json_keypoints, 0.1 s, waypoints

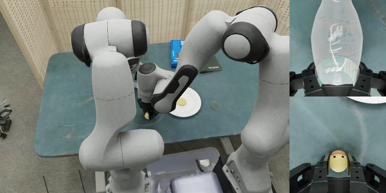R 324 112 26, -1 -2 -100, -83 -56 2, 27. L 547 247 30, 11 41 -91, -97 23 -1, 57. Camera -332 233 1033, 61 -10 -79, -16 -99 0
{"right": {"points": [325.1, 114.2, 146.4, 343.7, 125.0, 26.0, 305.3, 98.7, 26.7]}, "left": {"points": [533.8, 197.2, 138.9, 509.4, 255.4, 29.9, 584.0, 237.7, 30.7]}}

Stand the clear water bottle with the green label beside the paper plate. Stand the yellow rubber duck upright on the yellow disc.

{"right": {"points": [322.1, 112.4, 153.3, 329.6, 117.8, 33.2, 312.8, 106.4, 33.3]}, "left": {"points": [530.6, 196.5, 148.3, 524.5, 250.2, 39.6, 560.3, 241.6, 39.6]}}
